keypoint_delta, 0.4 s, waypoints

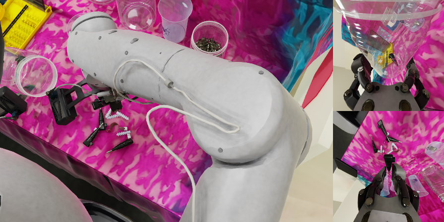R -121 798 296, -6 100 0, -37 -2 93, 14. L -367 842 385, 40 10 91, 50 81 -31, 98. Camera 946, 0 95 32, 100 0 0

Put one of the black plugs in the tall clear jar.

R455454497479499517513501492 L500500500479467513520533487
